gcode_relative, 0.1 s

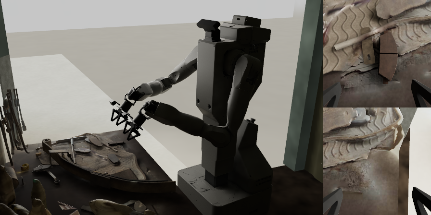R 632 -247 72, 68 6 -73, -2 -100 -10, 89. L 636 -50 59, 67 -12 -74, -17 -98 0, 89. Base. Camera 1300 1600 876, -45 -83 -34, -88 48 0

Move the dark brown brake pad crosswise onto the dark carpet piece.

T2 G91 G1 X0.0 Y0.0 Z0.0 A0.0 B0.0 C0.0 S89.1
M100 (base) 0.6 -0.3 0.0
